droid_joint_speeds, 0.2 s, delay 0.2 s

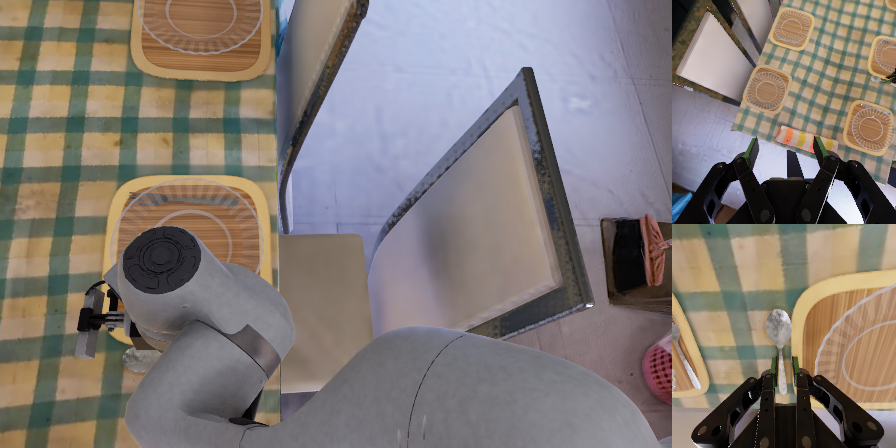R joints -2 43 25 -100 -22 138 -36, 614 -143 22, -2 5 -100, 94 -34 -4, 26. L joints 5 -63 7 -161 2 126 9, 348 446 392, 48 0 -88, 1 -100 1, 87. Camera 427 -166 859, 32 -28 -91, -39 -91 15

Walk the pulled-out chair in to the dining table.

[-0.18, -0.30, 0.12, -0.13, 0.14, -0.15, -0.13, 0.61, 0.00, 0.00, 0.00, 0.00, 0.00, 0.00, 0.00, 0.00]
